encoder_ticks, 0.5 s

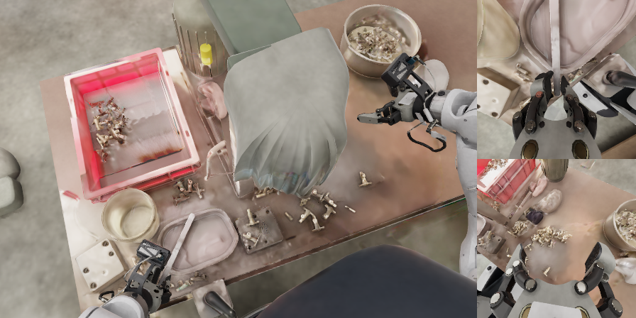R joints -78 -46 122 -107 -23 -26 80, 454 -438 248, 73 32 -60, 39 -92 -2, 121. L joints 89 -50 -77 -125 48 -19 -71, 331 186 56, 32 -38 -87, -76 -65 0, 13. Camera 203 42 937, 34 -17 -92, -45 -89 0
1161,1527,3435,836,1789,1748,2953,121,3065,1479,1170,629,2597,1831,1243,13

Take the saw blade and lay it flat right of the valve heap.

976,1538,3485,731,1917,1631,2942,54,3009,1558,1177,586,2487,1825,1210,0
